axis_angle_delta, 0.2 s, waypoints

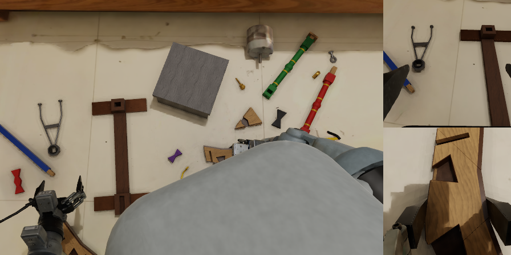R 178 -178 13, 21 45 -87, 91 -42 0, 63. L 302 323 237, 78 -23 -58, -28 -96 0, 101. Camera 93 13 1203, 20 -9 -98, -41 -91 0

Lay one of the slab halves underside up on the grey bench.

right position: 1.2 1.1 5.9; rotation: 0.84 0.46 -0.28 7.5; gripper: 2.2
